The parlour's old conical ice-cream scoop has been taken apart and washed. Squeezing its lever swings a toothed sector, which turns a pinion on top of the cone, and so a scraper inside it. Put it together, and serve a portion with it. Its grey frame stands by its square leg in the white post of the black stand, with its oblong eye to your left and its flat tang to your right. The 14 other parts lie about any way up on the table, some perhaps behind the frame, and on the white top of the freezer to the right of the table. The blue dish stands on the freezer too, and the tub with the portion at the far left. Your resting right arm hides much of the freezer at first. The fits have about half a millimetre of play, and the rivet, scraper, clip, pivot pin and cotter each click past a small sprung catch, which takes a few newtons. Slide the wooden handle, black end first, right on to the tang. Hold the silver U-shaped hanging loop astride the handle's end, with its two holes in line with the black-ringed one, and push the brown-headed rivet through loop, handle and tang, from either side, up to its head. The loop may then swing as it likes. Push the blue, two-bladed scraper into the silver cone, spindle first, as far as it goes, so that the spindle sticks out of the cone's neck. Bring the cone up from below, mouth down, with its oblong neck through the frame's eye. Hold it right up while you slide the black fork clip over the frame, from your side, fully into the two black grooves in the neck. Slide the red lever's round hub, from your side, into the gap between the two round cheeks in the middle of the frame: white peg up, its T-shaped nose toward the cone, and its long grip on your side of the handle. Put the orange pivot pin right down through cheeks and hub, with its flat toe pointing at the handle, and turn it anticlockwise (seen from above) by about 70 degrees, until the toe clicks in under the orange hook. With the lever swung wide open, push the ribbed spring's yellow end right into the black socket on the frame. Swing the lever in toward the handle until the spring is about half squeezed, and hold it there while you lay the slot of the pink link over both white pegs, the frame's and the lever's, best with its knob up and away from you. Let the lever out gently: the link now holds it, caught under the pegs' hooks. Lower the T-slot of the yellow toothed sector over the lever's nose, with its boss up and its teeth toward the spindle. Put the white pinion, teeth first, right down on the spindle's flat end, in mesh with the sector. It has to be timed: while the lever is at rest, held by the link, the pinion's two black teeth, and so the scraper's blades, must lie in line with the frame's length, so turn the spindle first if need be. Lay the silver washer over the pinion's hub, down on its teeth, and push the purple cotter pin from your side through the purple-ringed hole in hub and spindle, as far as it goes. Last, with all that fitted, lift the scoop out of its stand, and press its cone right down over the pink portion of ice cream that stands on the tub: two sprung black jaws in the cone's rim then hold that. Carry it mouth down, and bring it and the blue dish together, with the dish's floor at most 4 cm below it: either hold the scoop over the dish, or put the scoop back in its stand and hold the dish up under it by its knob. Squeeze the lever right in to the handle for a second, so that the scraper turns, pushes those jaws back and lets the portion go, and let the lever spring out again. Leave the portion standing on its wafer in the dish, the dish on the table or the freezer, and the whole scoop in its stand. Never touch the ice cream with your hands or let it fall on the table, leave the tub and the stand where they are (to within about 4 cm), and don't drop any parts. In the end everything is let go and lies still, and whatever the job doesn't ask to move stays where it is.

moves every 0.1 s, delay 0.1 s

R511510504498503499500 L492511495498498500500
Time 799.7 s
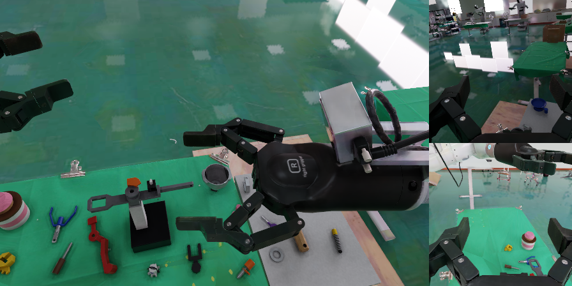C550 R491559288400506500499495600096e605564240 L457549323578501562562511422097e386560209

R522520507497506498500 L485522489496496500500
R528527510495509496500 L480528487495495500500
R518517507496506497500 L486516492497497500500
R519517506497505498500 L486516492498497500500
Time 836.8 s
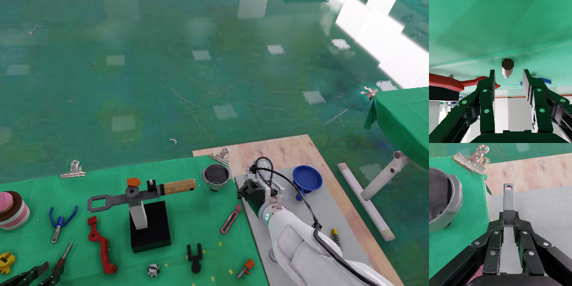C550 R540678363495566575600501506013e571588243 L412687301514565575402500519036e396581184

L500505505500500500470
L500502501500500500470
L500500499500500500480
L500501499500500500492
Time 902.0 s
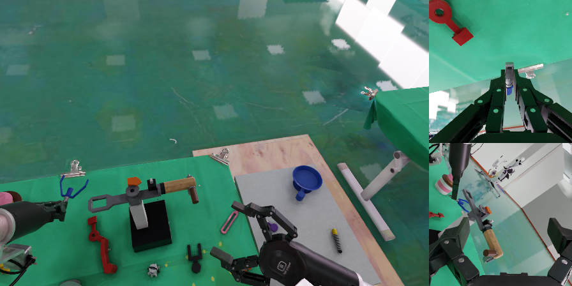C550 R507613299410492542532421553096e594586220 L410669335499580560401491511010e398560228

L514481519507509504491
L513482516507509504491
L517477518508512505491
L514482514506510503491
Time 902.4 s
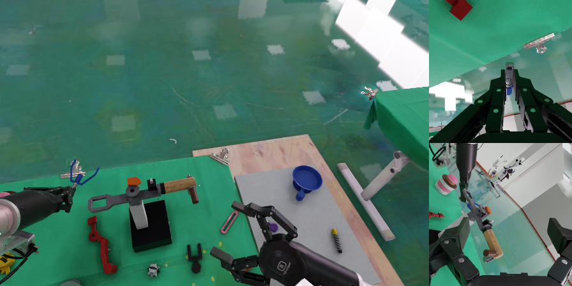C550 R507613299410492542532421553096e594586220 L417661343504573568405481526010e397559228

L514482513506510504491
L517478514508512505491
L515482511506509503491
Re504497501 L516482508506509503491
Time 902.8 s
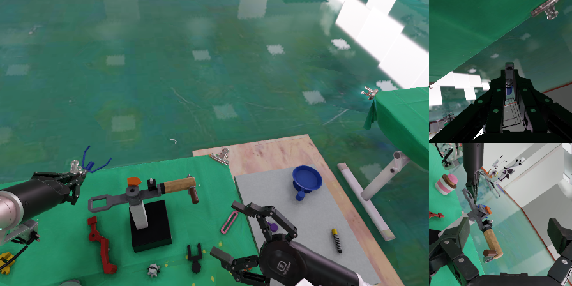C550 R507613299410492542532421553096e594586220 L423654348511567573412473538010e396558227

Re504496501 L521477509507513505491
L517483507505509504491
R502500498493500503500 L516482506506509503491e497497498
R502500496486500506500 L523479504507513505491
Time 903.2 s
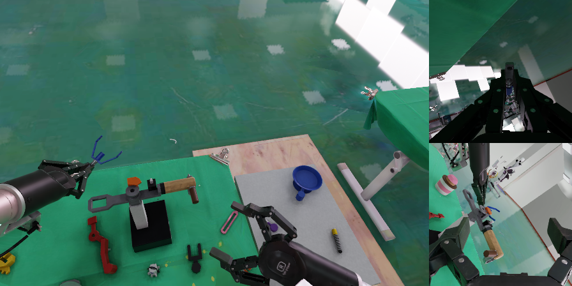C550 R507613299410492542532423555096e595586220 L430646350517562576420464548010e394555227

R502501496491500504500 L516484503505509503491
R501501495490500504500 L518482502505510503491
R500500495485500507500 L523479500507514506491
R501502496490500504500 L517482501505509503491
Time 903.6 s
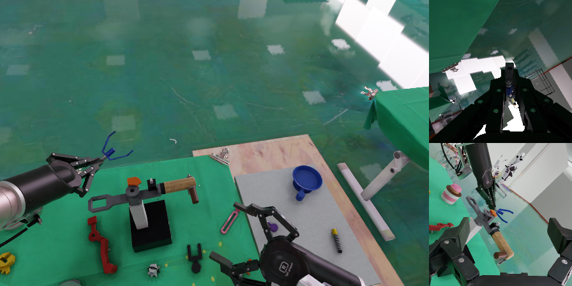C550 R507612298410492543537434565096e597585218 L436641351525558577429457555010e393553227

R500502496490500504460 L518483498505509503491
R499500496485500507460 L522480495506513505491
R499502496490500505460 L518483498505510503491
R500502497490500505460 L518483496505510504491
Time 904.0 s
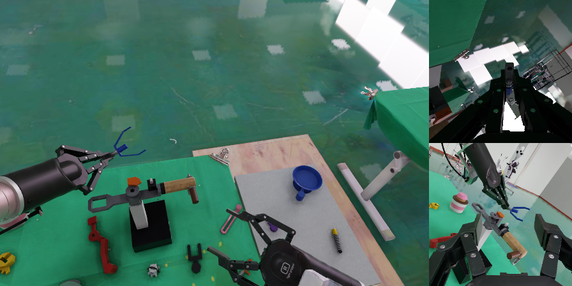C550 R507612297411492545542450576067e599584215 L445634350534554577442448562010e391549227

R499501497485500507470 L522481491506513506491
R499501496490500505482 L518483495505510503491
R500502497490500504495 L517485492504510503491
R499501497485499507500 L521483487505514506491
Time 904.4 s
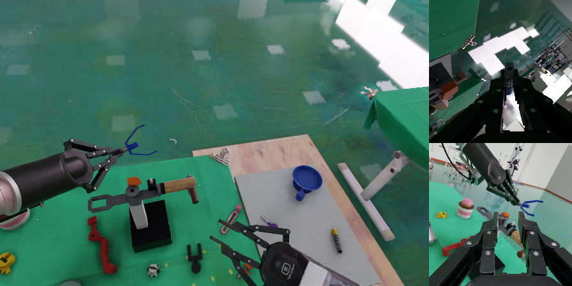C550 R507612297411492546545464582026e600583213 L452627348542550575454440566010e390544228

R499501497490499505500 L517484491505510504491
R499501497490500505500 L517487488504510504491
R499499498485500507500 L521487481504513505491
R499502497489500504500 L518486488504510503491
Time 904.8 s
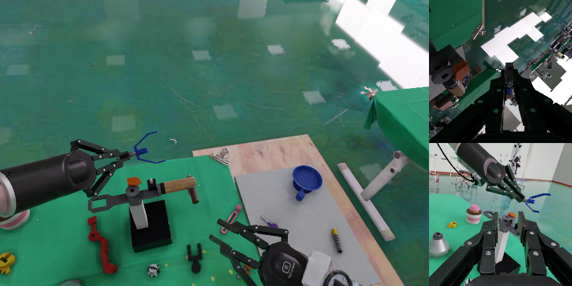C550 R507611296412492547547485587025e601582213 L460622341551550570472433569010e389539229

R500502497490500504500 L517490485504511503491
R500501497485500507500 L520491477504514505491
R500501497489500505500 L515491484504510504491
R500502497489500505500 L515491482504510504491
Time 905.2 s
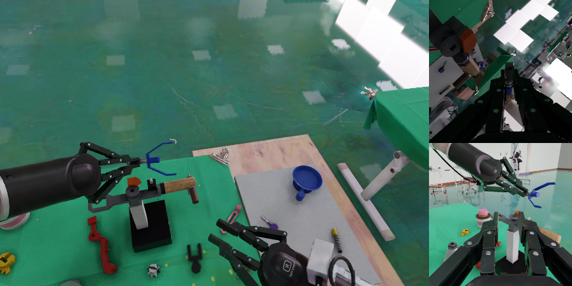C550 R507611296412493548547503588025e603581211 L467617334560549563487428568010e388534229

R499501497485500507500 L519491475504514505491
R499501497489500505500 L516491481503511504491
R500502497489500504500 L515493480503511504491
R500502496485500506500 L519492473504514505491
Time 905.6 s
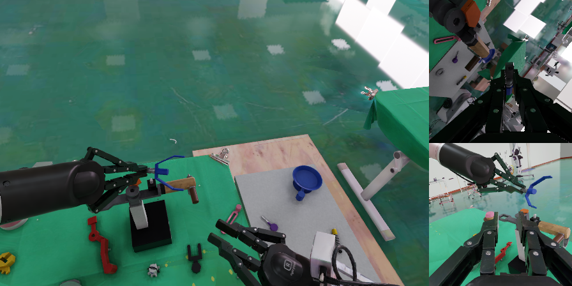C550 R506610295413494548546520586025e605579210 L473615326566550556502424565010e388529229

R501502497489500505500 L516493478503511504491
R501503497489500505500 L515493478503511504491
R500501497486500507500 L517493473503514505491
R500501497488500505500 L516493477503511503491
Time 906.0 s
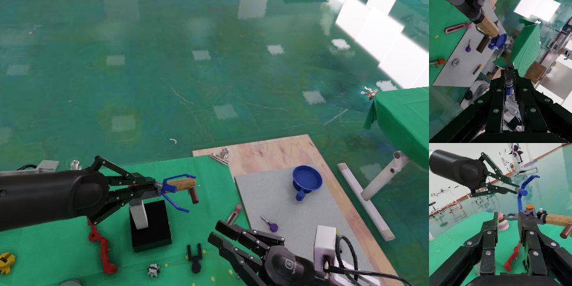C550 R507609295413495549544538581025e606577210 L479612317571552547518422560010e388525229

R500504497490500504500 L513494480503509503491
R501504497490501504500 L511495480502509503491
R500503497490501504500 L511493483502509503491
R501503497491500503500 L510496485502508502491
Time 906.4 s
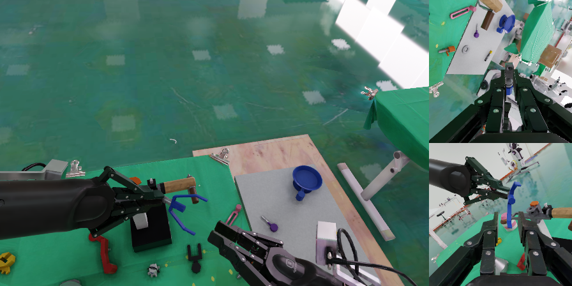C550 R507609294414496550541551575025e608576209 L484610308575554539529421554010e389521230

R501504498494500502500 L507497490502505501491
R497504500496500501500 L503499495
R494504502496500501500 L501499499
R493502503496500502500
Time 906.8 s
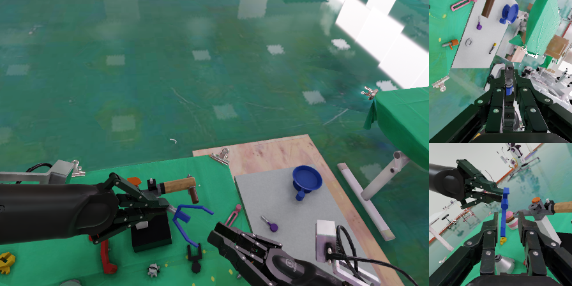C550 R506609295413497550540557572025e609575210 L486609305576555535533421551010e389520230

R493503502497500502500
R492503502497500501500
R492503502496501501500
R494502501497500501500
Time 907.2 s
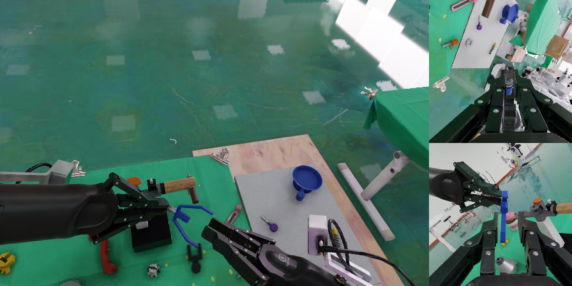C550 R503609296414497550539559571025e608575211 L486609305576555535533421551010e389520230

R498504499
R500504498
R499503497
R499504498
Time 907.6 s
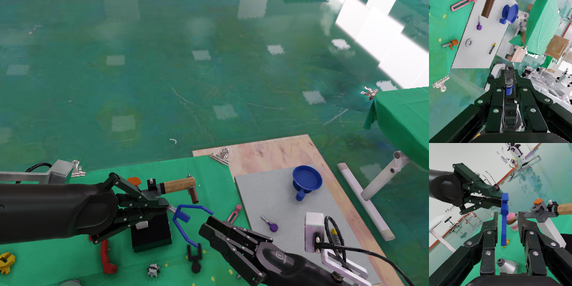C550 R503608297414497550538560570025e608575211 L486609305576555535533421551010e389520230

R499504498
R500502499
hold
hold
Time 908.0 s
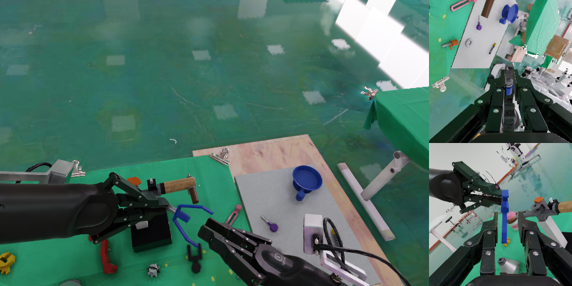C550 R502609296413497550538561569025e608575211 L486609305576555535533421551010e389520230

R492499503501503500500
R486497505502504501500
R487497503501503502500
R490499505
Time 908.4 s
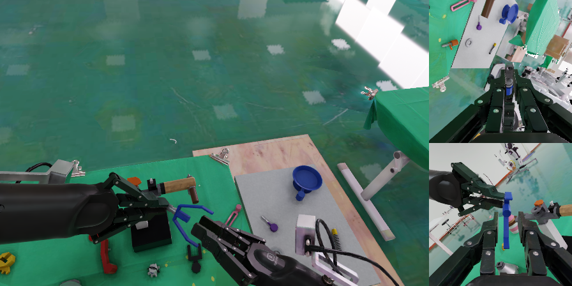C550 R499609297415496553540560569025e607577210 L486609305576555535533421551010e389520230

R491499506
R491498506
R491498504
R494499503
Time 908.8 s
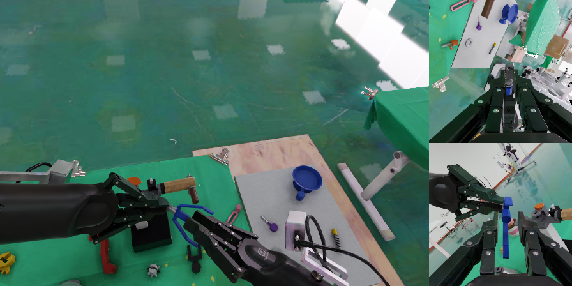C550 R496609300416496554541560569025e605579210 L486609305576555535533421551010e389520230

R494499502
R493499503
R492499503
R494499502
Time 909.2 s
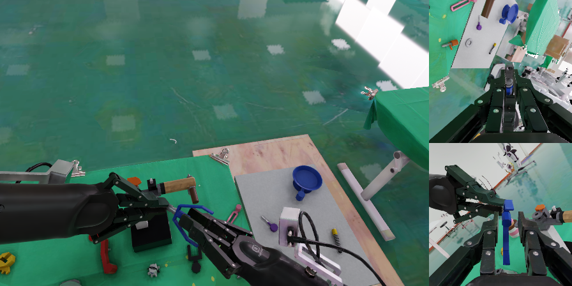C550 R494608301416496554541560569025e604580211 L486609305576555535533421551010e389520230

R497499500499500500475
R498499500499500500475
R500500500500500500486
R501500500500500500490
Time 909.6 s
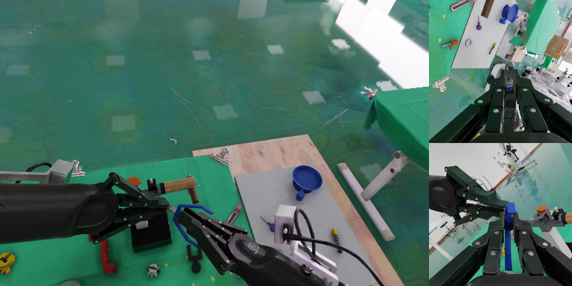C550 R493608301416496554541560569011e604580211 L486609305576554535533421551010e389520230

R501501500500500500490
R500501500500500500490
hold
hold
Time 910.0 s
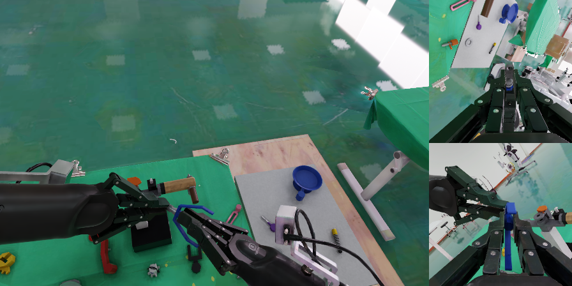C550 R493608301416496553541560569011e604580211 L486609305576554535533421551010e389520230

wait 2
L500500500500500500514
L500500500499500500511
L500500500499500500509
R499497499
R499497499 L501501498
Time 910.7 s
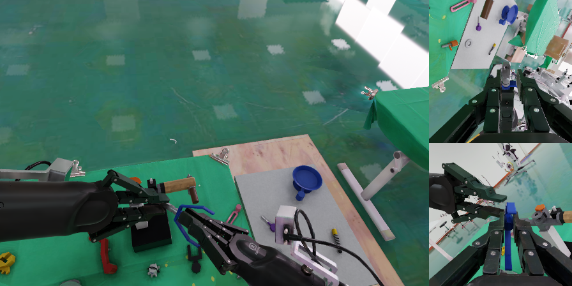C550 R493609302416496554541560569011e604580211 L486609305576555536533421551020e389519230

R499498499 L501501498
hold
L493495496
L485489493
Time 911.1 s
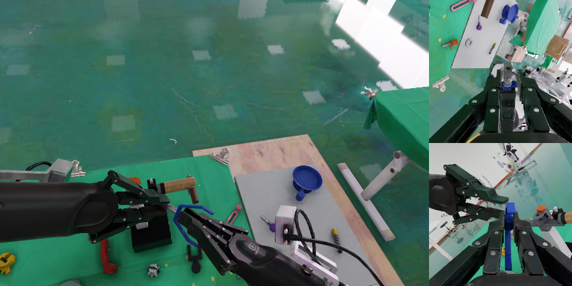C550 R493608301416496554541560569012e604580211 L486609305576555535533421551020e389519230

L474482490
L469478486
L480486491
L493495497
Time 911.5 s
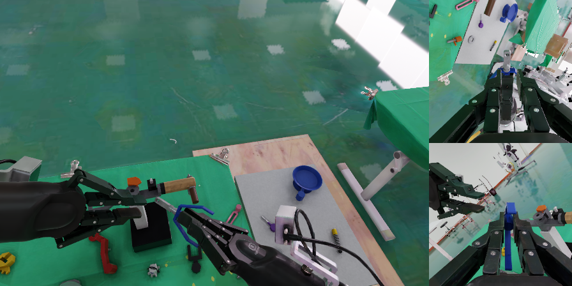C550 R493608301416496554541560569012e604580211 L476602301576555535533421551020e385514224

hold
hold
hold
hold
L492513502503500504540
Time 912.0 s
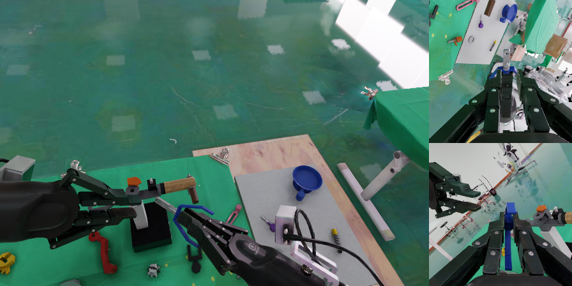C550 R493608301416496554541560569012e604580211 L476601300576555535533421551020e385514223

L485526505505500507540
L480532507505499508540
L486522505503499506540
L486521505504499506535
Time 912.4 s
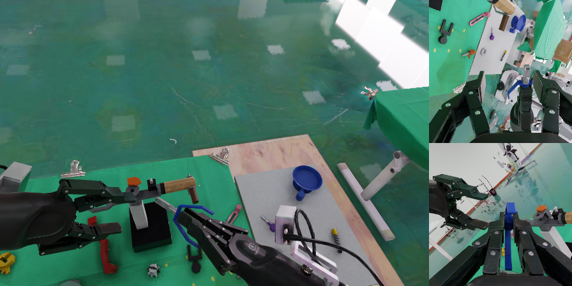C550 R493608301416496554541560569012e604580211 L471610301572559538540421547061e384516222

L484527506505500507522
L480532507505499508508
L486521506504499506500
L486521505503499506500
